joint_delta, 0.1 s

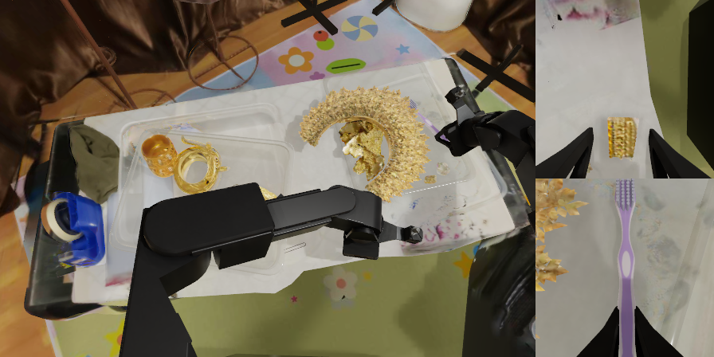R joints -71 25 70 -25 -65 33 45, 803 -286 21, 46 28 -85, 52 -85 0, 12. L joints 80 -7 -103 74 75 -28 -63, 541 -72 13, -2 -15 -99, -99 15 0, 49. Torso joints 300. Base. Camera 351 78 735, 43 7 -90, 3 -100 -6

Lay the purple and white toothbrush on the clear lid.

R500498500500500500500488 L498501498499499499500499 B500500500
